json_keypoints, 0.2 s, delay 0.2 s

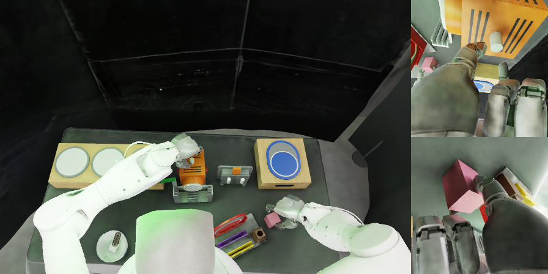R 330 -332 45, -8 15 -98, -89 -45 1, 39, tips -50 -71 199, -49 -122 200, -26 -78 97, -6 -80 91, 13 -86 80. L 513 2 188, 15 -8 -99, 86 -47 17, 34, tips -47 75 196, -46 117 196, -25 78 97, -4 81 92, 15 85 82. Camera 48 -43 1220, 48 0 -88, 4 -100 2
{"right": {"points": [340.2, -350.1, 163.6, 356.7, -318.6, 45.2, 303.7, -345.2, 45.6], "thumb": [-50.3, -70.9, 199.3], "index": [-48.8, -121.8, 199.5], "middle": [-25.6, -77.5, 96.6], "ring": [-5.6, -80.4, 90.5], "little": [12.9, -86.5, 80.4]}, "left": {"points": [494.8, 11.7, 306.2, 535.9, -10.9, 192.5, 489.4, 14.6, 183.3], "thumb": [-47.1, 75.2, 195.6], "index": [-45.8, 117.3, 195.8], "middle": [-24.7, 78.4, 97.3], "ring": [-3.8, 80.6, 92.5], "little": [14.8, 85.5, 81.8]}}

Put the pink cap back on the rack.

{"right": {"points": [340.3, -349.2, 175.6, 339.1, -326.5, 57.3, 321.3, -335.5, 57.5], "thumb": [-50.5, -70.5, 199.4], "index": [-48.5, -121.3, 199.5]}, "left": {"points": [494.7, 11.7, 305.9, 537.0, -11.6, 192.5, 488.3, 15.2, 182.9], "thumb": [-47.0, 75.3, 195.5], "index": [-45.7, 117.0, 195.7]}}
